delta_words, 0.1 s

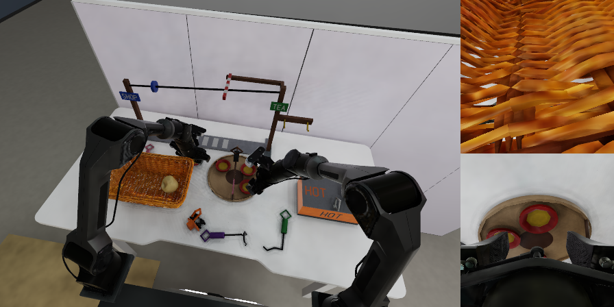R 109 686 422, -39 88 28, -66 -5 -75, 69. L -124 741 555, 10 97 22, -91 0 42, 59. Camera 758, 2 78 62, 100 -3 0

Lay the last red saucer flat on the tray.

R right 18 up 37 near 14 ccw 1 tipleft 5 close 1 L right 6 up 16 near 5 cw 3 close 41
